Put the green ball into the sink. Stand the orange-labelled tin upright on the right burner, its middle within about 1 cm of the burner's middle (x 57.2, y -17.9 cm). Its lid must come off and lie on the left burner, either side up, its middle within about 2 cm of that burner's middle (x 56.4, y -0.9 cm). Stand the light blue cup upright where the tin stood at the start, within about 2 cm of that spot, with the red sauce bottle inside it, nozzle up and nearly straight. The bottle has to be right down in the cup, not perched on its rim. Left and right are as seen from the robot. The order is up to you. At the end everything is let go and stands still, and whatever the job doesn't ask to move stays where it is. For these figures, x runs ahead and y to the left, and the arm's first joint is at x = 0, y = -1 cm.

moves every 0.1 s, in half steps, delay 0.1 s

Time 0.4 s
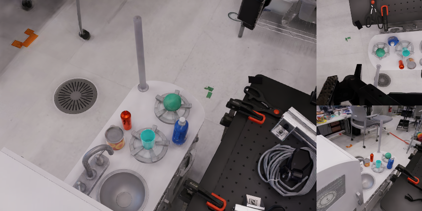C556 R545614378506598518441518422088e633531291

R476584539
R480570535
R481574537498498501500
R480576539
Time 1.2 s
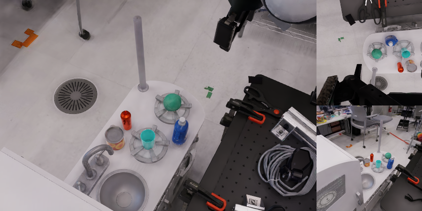C556 R539636384505599513441514420088e620526303

R480584544499494503500
R485572540
R483576540
R481578541498494501500
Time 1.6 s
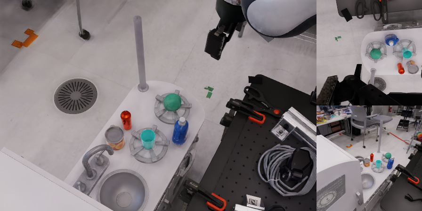C556 R536648388504599512442512420088e612526311

R475584544498494501500
R479568542
R476572545
R473574547498496501500
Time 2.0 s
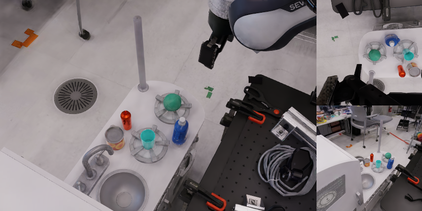C556 R534659391504599511443511419088e603526318

R470582550
R474570546498494501500
R473576547
R471580548496496502500
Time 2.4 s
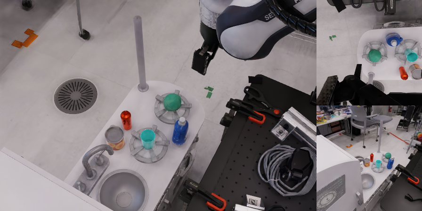C556 R531670395504599510444511418088e593529327

R469586549497496503500
R471572543
R471576543497496503500
R467580543497496503500
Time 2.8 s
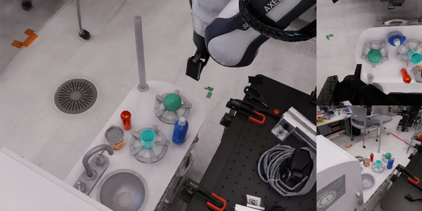C556 R529681399504600509445509417088e584534335

R466586546495496504500
R468574541
R466578541495498504500
R464582542497496503500
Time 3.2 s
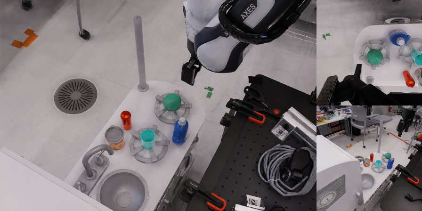C556 R526692402504600507446508416088e576541343

R460588544497496503500
R464576538497496503500
R464580538496498506500
R463584540496498506500
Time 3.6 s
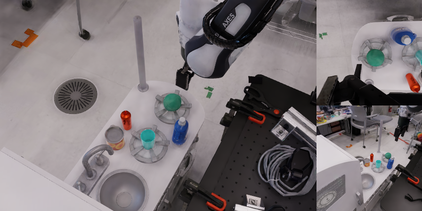C556 R523703406504600505448507415088e570549350

R462590543496498506500
R465576539498498505500
R463580540498496505500
R463584540496496506500
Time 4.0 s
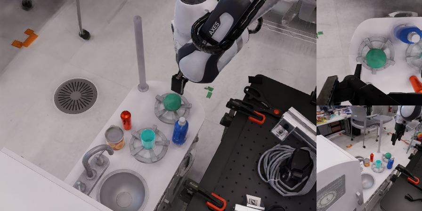C556 R520715410503600504448505415088e565558357

R459590542496496506500
R465576539496498506500
R465582539498498505500
R463582540498498505500
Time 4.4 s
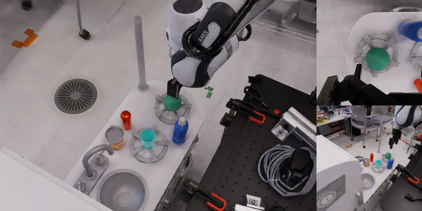C556 R518726413503600502449503414088e562569363

R462580538498498505500
R465574535496498506500
R472556530498498505500
R475546527498498505500
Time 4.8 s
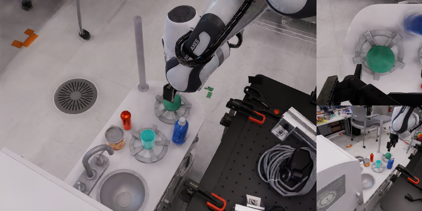C556 R515736416503600501450502413088e559579367

R477538523
R478532520
R481528517
R483526516
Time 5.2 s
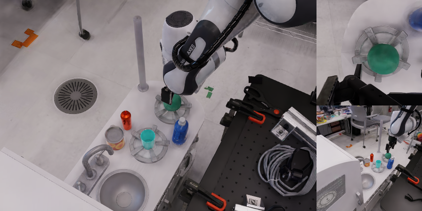C556 R513742418502600501451502413088e558585369

R485524515
R485522515
R487522515
R486518513
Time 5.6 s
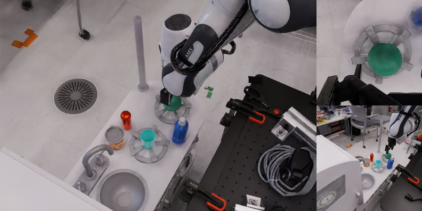C556 R512745419502600501451502413088e558588370

R488512512
R489506509
R489502509
R491500508
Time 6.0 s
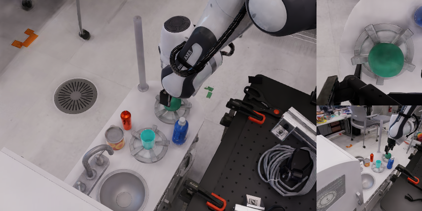C556 R512747420502600501451502413088e558590370

R491500508
R491500508
R491500508
R492500508
R492500508
R492500506
R492500506
R492500506
R492500506
R492500508
R494502507
R495502504
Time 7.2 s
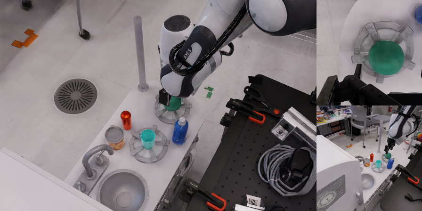C556 R511747420501600501451502413088e558590370

hold
hold
hold
hold
R502520499
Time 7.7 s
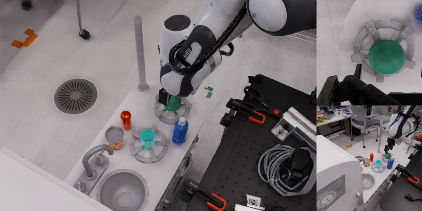C556 R511747420500600501451501413088e558591370

R504538498
R507550497
R504542498
R501538502
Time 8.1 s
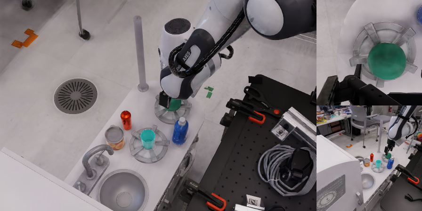C556 R512751420501600500451501413088e558594371

R496530506
R494526507
R494524507
R496524506
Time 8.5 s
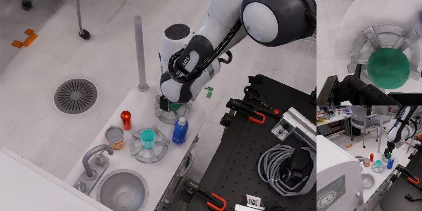C556 R512756419501600499451500413088e557598371

R496522506
R496522506
R496518506
R496512506
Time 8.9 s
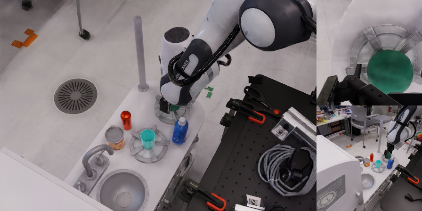C556 R512759419502600499451500413088e557601372

R496508506
R496504506
R495502504
R497500503
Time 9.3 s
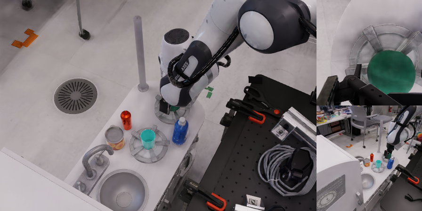C556 R512760420501600499451500413088e557602372

hold
hold
hold
hold
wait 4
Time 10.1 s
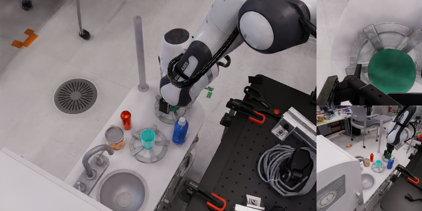C556 R512760420501600500451500413088e557603372

hold
hold
R502500499498500501460
R502498499498500501460
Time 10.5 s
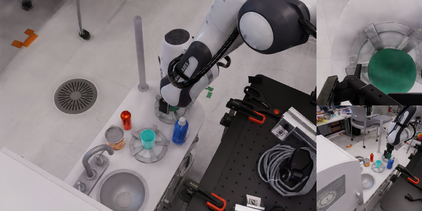C556 R511760420500600500451501413086e557603372

R502498499498500501460
R502498499498500501460
R499498498498500501460
R498498496500500500460
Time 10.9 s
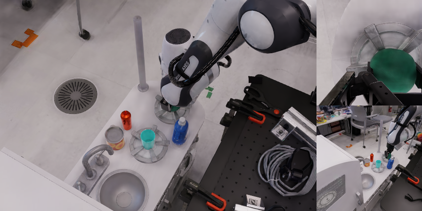C556 R512760421500600500451500413058e558603372

R498498496500500500460
R498498496500500500460
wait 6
R504468494
R509438492
R503396477499498498490
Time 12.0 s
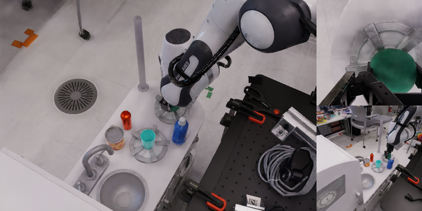C556 R511760420500600500451500413058e558603372

R496360462499496498490
R477356434498490496490
R465364406498486496490
R466400388498484495490
